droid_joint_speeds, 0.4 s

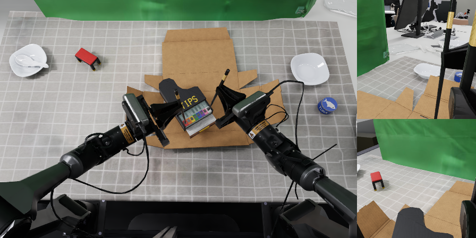R joints 28 71 -25 -14 -36 16, 308 -96 224, 80 59 -12, 58 -81 -10, 6. L joints -33 78 -27 35 -54 -24, 259 21 230, 51 -86 1, -86 -51 2, 6. Camera 2 2 856, 34 2 -94, 2 -100 -2

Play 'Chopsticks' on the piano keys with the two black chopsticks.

[0.03, 0.06, -0.02, 0.05, 0.03, -0.03, 1.00, 0.01, 0.10, -0.02, -0.01, -0.02, 0.01, 1.00]
